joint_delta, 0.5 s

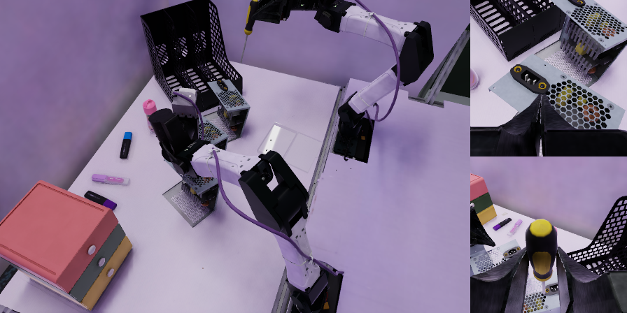R joints -20 64 61 17 -52 15, 355 -282 399, 82 55 14, 56 -83 -7, 26. L joints -22 114 86 9 55 17, 444 -14 195, 20 -96 -20, -98 -21 0, 0. Camera 84 595 942, 21 -57 -80, -94 -35 0

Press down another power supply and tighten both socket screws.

R500500500500500500474 L499505487495503510501
